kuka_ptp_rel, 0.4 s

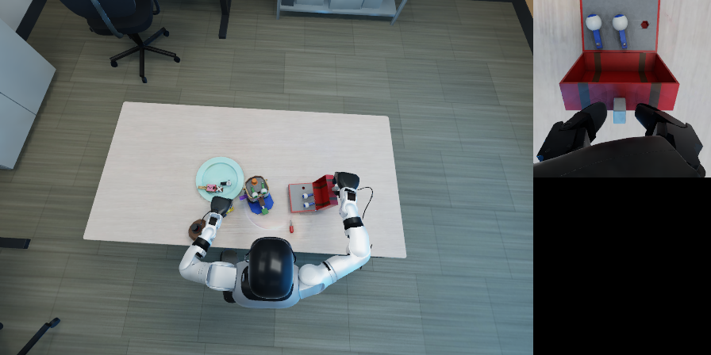R joints -74 -78 73 19 8 17 6, 375 -271 166, 0 8 -100, 99 16 1, 29, tips -10 63 131, -10 99 129, -47 41 57. L joints -13 48 -27 -1 49 11 2, 263 207 23, 0 0 -100, 92 -40 0, 25, tips 3 67 123, 2 100 128, 45 46 56. Camera 65 16 1132, 32 1 -95, 8 -100 1

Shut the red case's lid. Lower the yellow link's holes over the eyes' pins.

R: PTP_REL {A1 1.03, A2 0.97, A3 0.20, A4 1.24, A5 0.05, A6 -0.54, A7 -1.07}
R: GRIP(36.9)
L: PTP_REL {A1 -0.26, A2 -0.40, A3 -0.31, A4 1.19, A5 0.11, A6 -0.39, A7 0.73}
L: GRIP(31.5)
